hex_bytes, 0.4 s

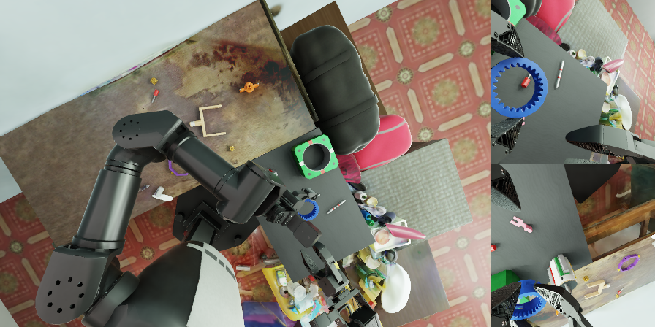R 204 675 -350, -47 65 60, 7 -65 76, 92. L 206 665 -225, 63 71 -31, -54 12 -83, 78. Camera 819, 0 99 -11, 100 0 0

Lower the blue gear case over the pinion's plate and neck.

81183C8AA7BC8568CC03C77C7C66F18667D87939C6
